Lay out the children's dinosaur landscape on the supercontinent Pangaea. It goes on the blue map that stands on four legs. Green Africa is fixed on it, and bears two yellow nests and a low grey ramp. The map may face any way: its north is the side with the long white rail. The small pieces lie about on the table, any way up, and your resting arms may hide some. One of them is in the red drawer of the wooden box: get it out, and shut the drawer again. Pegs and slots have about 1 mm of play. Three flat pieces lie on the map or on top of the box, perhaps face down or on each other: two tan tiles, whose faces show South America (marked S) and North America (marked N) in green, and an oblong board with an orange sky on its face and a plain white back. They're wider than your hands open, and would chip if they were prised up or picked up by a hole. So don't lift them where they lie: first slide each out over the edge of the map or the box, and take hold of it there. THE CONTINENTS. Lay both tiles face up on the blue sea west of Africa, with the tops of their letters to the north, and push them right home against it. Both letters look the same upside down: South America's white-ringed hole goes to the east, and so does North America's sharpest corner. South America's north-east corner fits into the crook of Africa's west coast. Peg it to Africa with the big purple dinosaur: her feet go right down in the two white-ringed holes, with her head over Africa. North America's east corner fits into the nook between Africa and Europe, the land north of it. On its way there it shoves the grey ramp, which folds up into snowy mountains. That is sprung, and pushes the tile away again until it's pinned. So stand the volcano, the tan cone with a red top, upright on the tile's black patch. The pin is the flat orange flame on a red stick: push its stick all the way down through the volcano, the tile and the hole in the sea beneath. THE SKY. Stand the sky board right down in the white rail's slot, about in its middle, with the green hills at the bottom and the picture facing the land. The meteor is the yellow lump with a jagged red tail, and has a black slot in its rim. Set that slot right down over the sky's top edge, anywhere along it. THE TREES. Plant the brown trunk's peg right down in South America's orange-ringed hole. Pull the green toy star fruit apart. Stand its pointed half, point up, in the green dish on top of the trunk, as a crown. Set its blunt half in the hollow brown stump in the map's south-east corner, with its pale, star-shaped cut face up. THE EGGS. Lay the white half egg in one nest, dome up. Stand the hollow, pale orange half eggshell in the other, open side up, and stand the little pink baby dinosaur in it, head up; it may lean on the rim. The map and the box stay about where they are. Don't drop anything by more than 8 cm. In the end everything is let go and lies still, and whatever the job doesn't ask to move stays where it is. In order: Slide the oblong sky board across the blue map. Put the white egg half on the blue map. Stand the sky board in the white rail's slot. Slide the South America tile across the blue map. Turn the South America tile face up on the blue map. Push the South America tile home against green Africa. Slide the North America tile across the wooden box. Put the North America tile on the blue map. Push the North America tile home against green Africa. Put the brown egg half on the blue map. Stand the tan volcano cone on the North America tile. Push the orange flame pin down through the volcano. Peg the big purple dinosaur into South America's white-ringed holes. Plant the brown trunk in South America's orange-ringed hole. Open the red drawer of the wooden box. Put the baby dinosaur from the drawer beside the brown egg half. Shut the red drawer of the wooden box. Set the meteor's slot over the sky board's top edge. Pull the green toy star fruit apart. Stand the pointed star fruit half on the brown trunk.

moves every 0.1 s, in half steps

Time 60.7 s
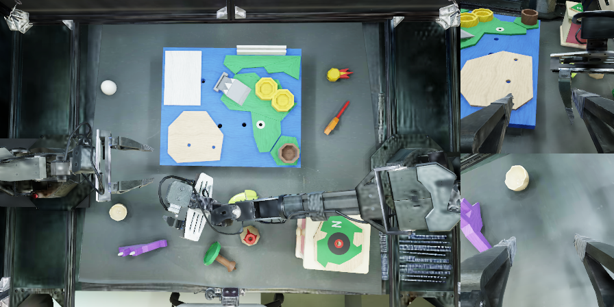C587 R457699228419558499520529593059 L454677252596527502507484402059

R497490500500500503500 L504472507503498500500
R494480500 L508446514506494500500
R494474500500500506500 L522428531510490507500
R492468500498500507500 L532426541511488514500
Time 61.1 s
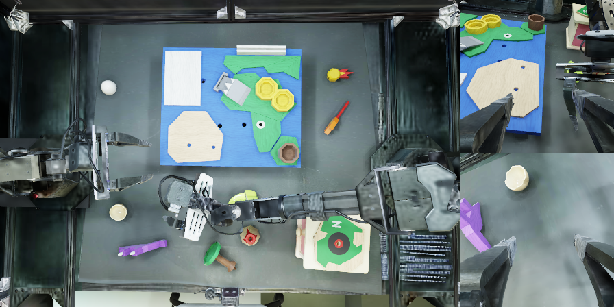C587 R457699228419558499521530593059 L454672254595529506510486401059

R492464500500500508500 L532436541511488514500
R487446501501500510500 L538448550514488523500
R484432501498500513500 L546458559515488530500
R486432500498502513500 L536470546511490523500
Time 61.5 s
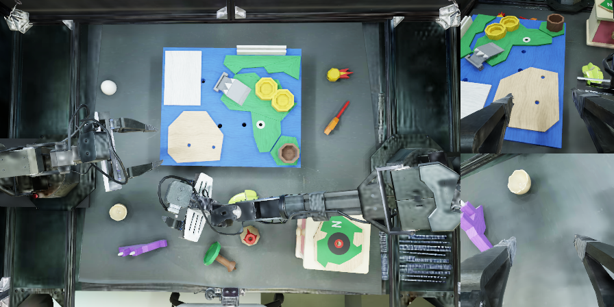C587 R456697228418557499520530593059 L461664263589543515518497402059

R482424498498502516500 L536476549510492524500
R482418498498500516500 L543476556511492531500
R485402496498500518500 L549480567509492538500
R489396497497500520500 L549484570508492540500
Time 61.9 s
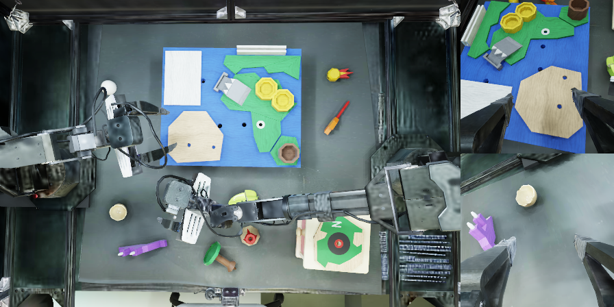C587 R455691228416554500520531593059 L467663270579558521522506403059

R492394497497500520500 L547488571505496540500
R493396498498500518500 L546490570504498538500
R503400500498500518500 L542500571501498538500
R508400500497500517500 L540502570499500540500
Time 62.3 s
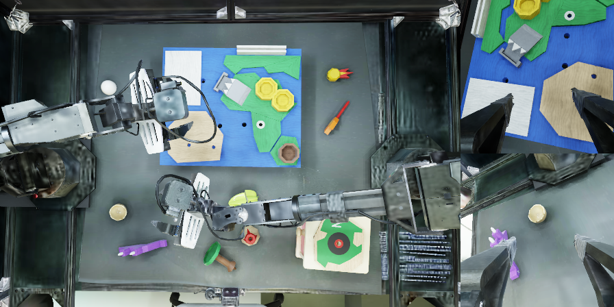C587 R455677228411546499517534592059 L475666283557579523519514403059

R514402500498498516500 L536508571497502540500
R521414502498498513500 L533512571495504538500
R525420503498500513500 L527516571492504538500
R530422505498500513500 L525518568491506537500
